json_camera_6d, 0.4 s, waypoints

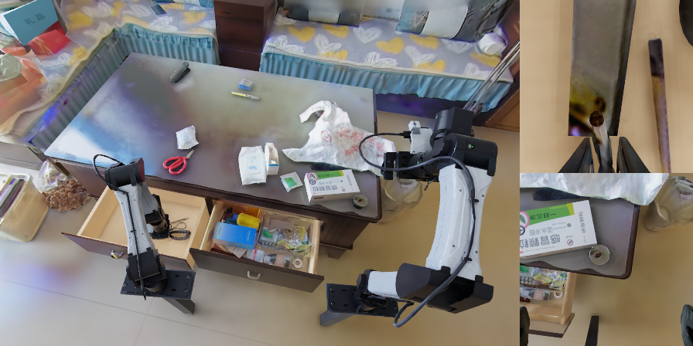R 377 -7 730, 2 11 99, 100 5 -2, 98. L -428 263 1227, -14 45 88, -14 -89 44, 18. Camera 1217, 3 -57 -82
{"right": {"position": [0.377, -0.007, 0.730], "rotation": [0.048, -0.992, 0.114, 0.999, 0.046, -0.021], "gripper": 0.098}, "left": {"position": [-0.428, 0.263, 1.227], "rotation": [-0.980, 0.062, -0.189, -0.140, -0.889, 0.436], "gripper": 0.018}}

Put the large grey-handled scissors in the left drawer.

{"right": {"position": [0.377, -0.007, 0.730], "rotation": [0.048, -0.992, 0.113, 0.999, 0.045, -0.021], "gripper": 0.098}, "left": {"position": [-0.427, 0.271, 1.225], "rotation": [-0.979, 0.065, -0.191, -0.147, -0.879, 0.454], "gripper": 0.000}}
